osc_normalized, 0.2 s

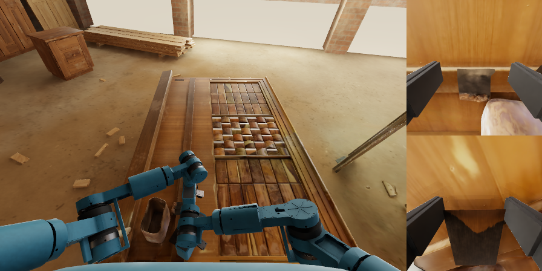R 333 39 40, 1 0 -100, -88 48 -1, 61. L 492 53 88, -1 -1 -100, -100 1 1, 72. Base. Camera 60 1 891, 74 0 -68, 0 -100 1

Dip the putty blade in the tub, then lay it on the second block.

[-0.023, -0.005, 0.003, -0.001, 0.006, -0.001, -0.37, 0.000, 0.000, 0.000, 0.000, 0.000, 0.000, -1.00, 0.000, 0.000, 0.000]
